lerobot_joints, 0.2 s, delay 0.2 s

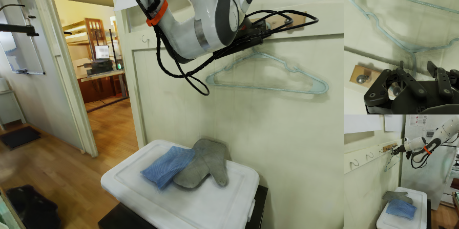R joints -32 30 8 -106 -28 201 -2, 779 -277 173, 88 -20 -44, 7 95 -29, 59. Camera 83 -418 188, 74 55 -37, 57 -82 -7
{"j1.pos": -32.5, "j2.pos": 29.9, "j3.pos": 7.8, "j4.pos": -105.7, "j5.pos": -28.4, "j6.pos": 201.4, "j7.pos": -1.6, "grip.pos": 67}

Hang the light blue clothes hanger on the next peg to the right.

{"j1.pos": -37.9, "j2.pos": 16.3, "j3.pos": 9.8, "j4.pos": -121.1, "j5.pos": -33.4, "j6.pos": 204.2, "j7.pos": 2.0, "grip.pos": 100}
